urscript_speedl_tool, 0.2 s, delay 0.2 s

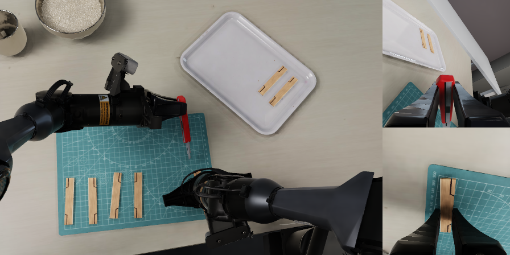R 109 830 170, -3 98 21, -97 3 -25, 14. L 52 746 306, 96 25 16, 29 -76 -59, 17. Camera 850, 10 94 33, 99 -10 0

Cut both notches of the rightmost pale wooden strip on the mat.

speedl(in_tool([0.002, -0.001, 0.000, 0.00, 0.00, 0.00]), a=5) # right
rq_move(255) # right
speedl(in_tool([-0.023, 0.012, 0.016, -0.03, -0.02, 0.02]), a=5) # left
rq_move(255) # left
